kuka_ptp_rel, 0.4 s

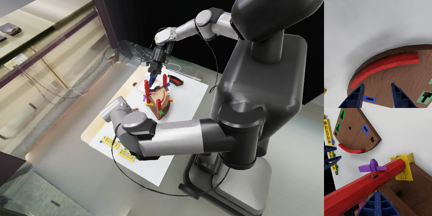R joints -77 -41 96 -43 22 -57 79, 464 -77 148, 1 68 -73, -4 -73 -68, 0. L joints -74 44 -91 -57 -72 -47 105, 470 169 72, 7 -23 -97, 59 79 -15, 33. Camera 104 436 910, 24 -45 -86, -88 -47 0

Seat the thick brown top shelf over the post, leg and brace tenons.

L: PTP_REL {A1 -1.04, A2 0.08, A3 -2.71, A4 -0.49, A5 1.48, A6 2.07, A7 -31.62}
L: GRIP(33.3)
